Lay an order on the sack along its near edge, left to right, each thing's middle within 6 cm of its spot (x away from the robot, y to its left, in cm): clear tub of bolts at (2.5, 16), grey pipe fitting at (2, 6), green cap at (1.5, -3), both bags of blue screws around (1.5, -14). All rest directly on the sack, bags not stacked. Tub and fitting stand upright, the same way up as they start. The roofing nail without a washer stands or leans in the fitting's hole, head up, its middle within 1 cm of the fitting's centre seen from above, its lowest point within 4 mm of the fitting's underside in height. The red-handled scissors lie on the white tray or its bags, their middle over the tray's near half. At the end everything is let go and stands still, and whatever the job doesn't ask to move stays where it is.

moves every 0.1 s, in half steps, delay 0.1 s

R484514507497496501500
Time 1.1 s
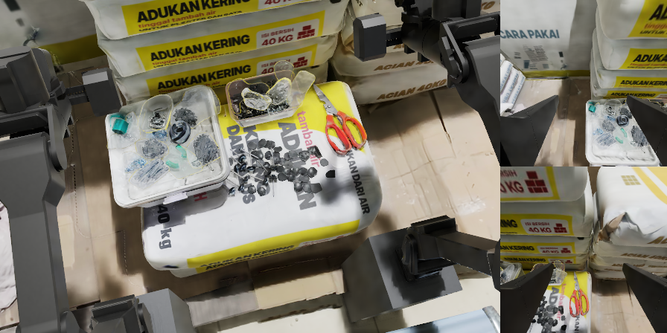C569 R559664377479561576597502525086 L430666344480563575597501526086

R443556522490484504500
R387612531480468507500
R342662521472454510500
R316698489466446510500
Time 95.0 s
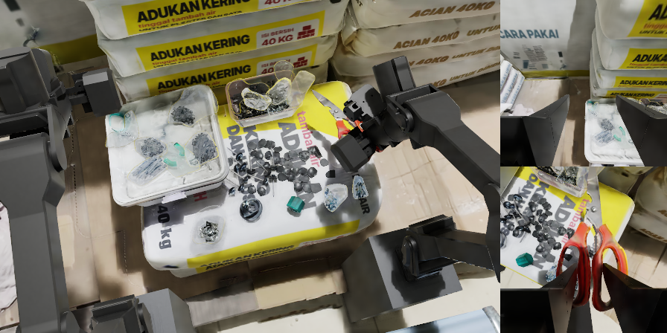C569 R552722351476594525575502566027 L430666344480563575597501525058

R403470540494460498490
R388474536493456497490
R375480530495454496490
R366488520495454496490
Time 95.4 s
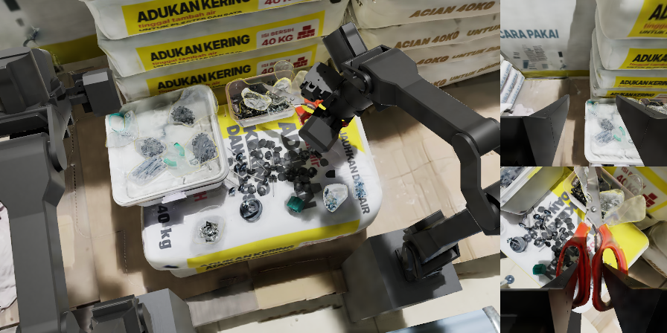C569 R530717359472595513552504585027 L430666344480563575597501525058

R362500508495454496490
R360508498494454498490
R361516486494456498490
R364520472495456496490
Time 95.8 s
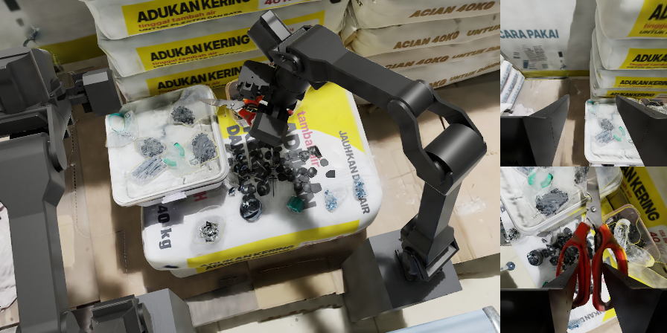C569 R501719359472596500523506597027 L430666344480563575597501525058

R375528461495458496490
R388530456494462498490
R402532453496468498490
R418530453497472497490
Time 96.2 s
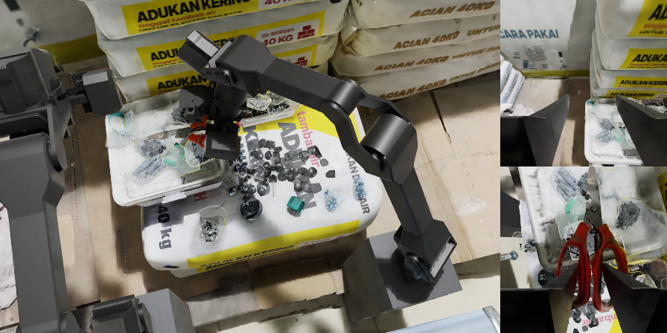C569 R478725350476597490497509600027 L430666344480563575597501525058

R435526458499476497490
R455522466498482499490
R473512480497490501490
R490506492
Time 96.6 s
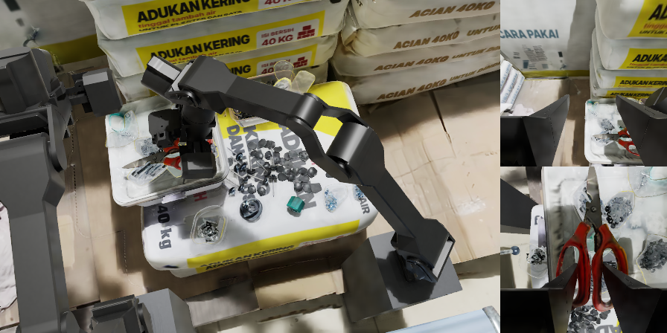C569 R468730343478597486484511598027 L430666344480563575597501525058

hold
hold
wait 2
R500512500
R499522502
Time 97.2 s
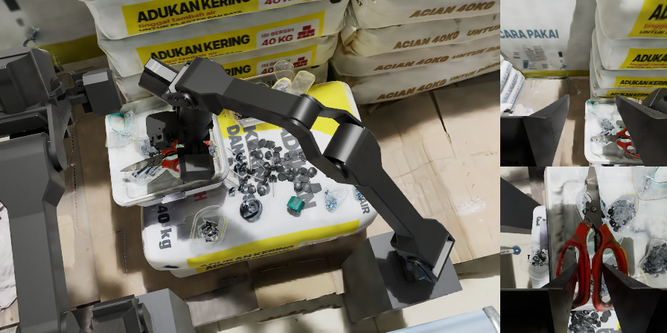C569 R468730342478597486484511598027 L430666344480563575597501525058

R498528499
R501522498
R502518501
R502510501501500498514
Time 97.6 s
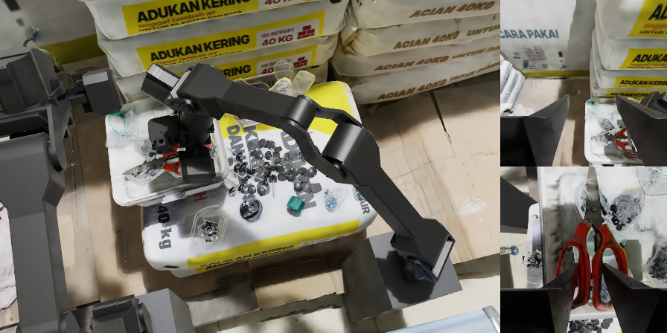C569 R468735342478597486484511598027 L430666344480563575597501525058

R498502499500500500512
R500500500500500500508
hold
hold
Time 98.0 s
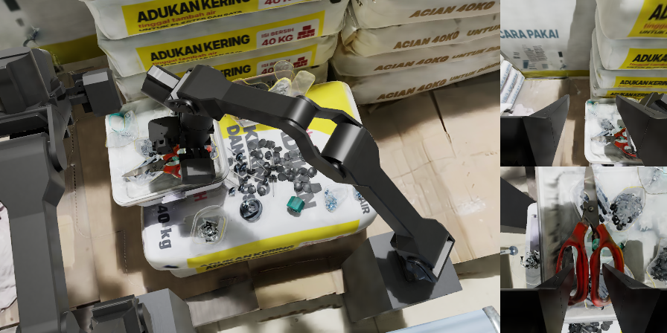C569 R468735343478597486484511598037 L430666344480563575597501525058

hold
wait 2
R514468504502504501500
R525436508502508501500
R552424521505522504500
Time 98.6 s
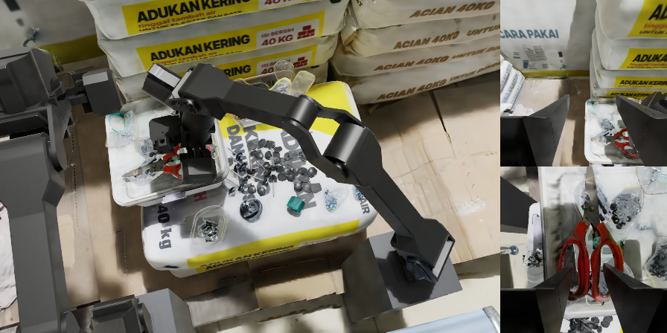C569 R470729343478597487486510598037 L430666344480563575597501525058

R577430529507534505500
R588438532508540506506
R589436535508540506506
R589432535510540508505
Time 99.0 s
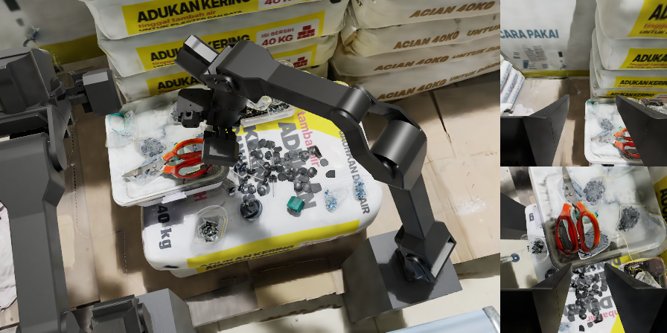C569 R486715350472596498510505599044 L430666344480563575597501525058

R590434533508540508500
R591436531508540506500
R588434532508540506500
R590436533508540506506
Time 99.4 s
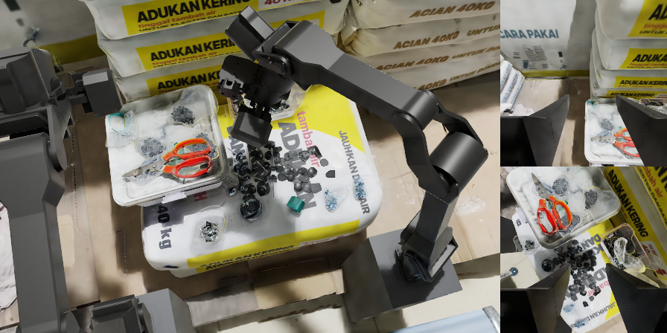C569 R504702357469594512537500593044 L430666344480563575597501525058

R590436533508540506506
R591436531510540506500
R591434531510540506500
R590434533508540508500
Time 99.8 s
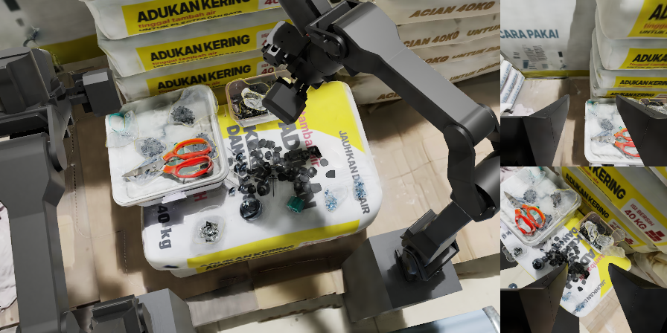C569 R523689363471592527561496579050 L430666344480563575597501525058

R588432532508538508500
R591434531508538506506
R591434531508540506506
R588434532510540506506
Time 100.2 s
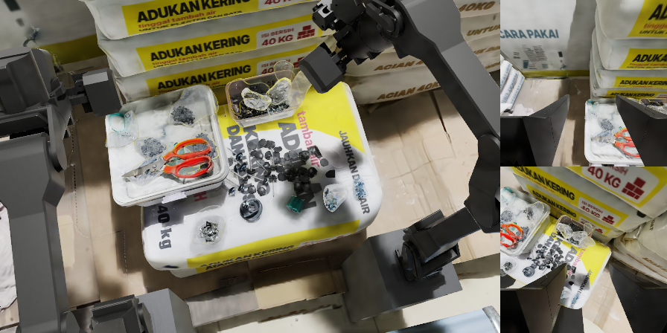C569 R541675370476589539580495560057 L430666344480563575597501525058

R589434530510540506500
R581440529508536506500
R570448525507530505500
R538472513503516503500
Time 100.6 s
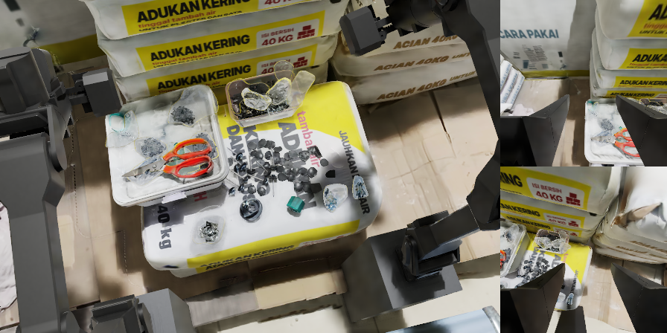C569 R558663376483585550592496538057 L430666344480563575597501525058

R513490505502506501500
hold
hold
hold
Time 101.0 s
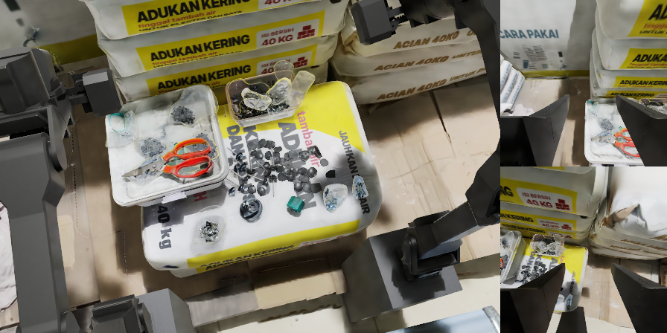C569 R559662376484585551593496536057 L430666344480563575597501525058

hold
hold
hold
hold
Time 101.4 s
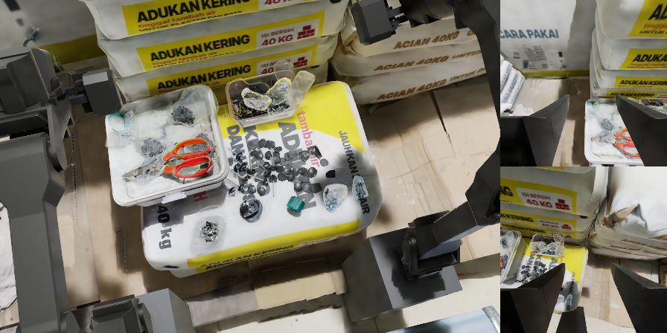C569 R559662376484585551593496536057 L430666344480563575597501525058

hold
hold
hold
hold
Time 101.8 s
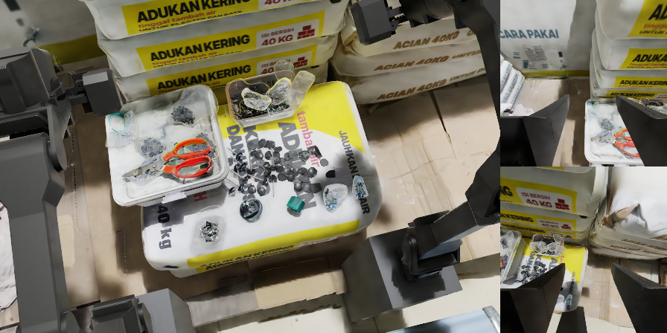C569 R559662376485585551593496536057 L430666344480563575597501525058

hold
hold
hold
hold
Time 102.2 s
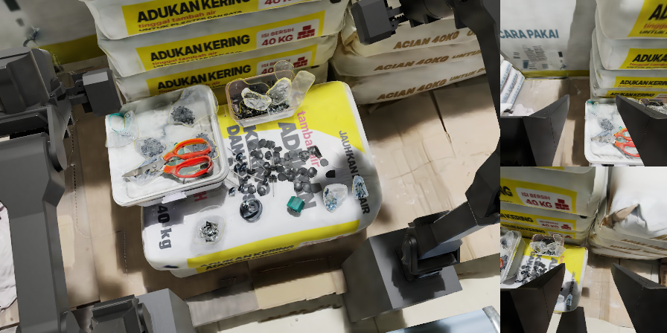C569 R559662376485585551593496535057 L430666344480563575597501525058

done
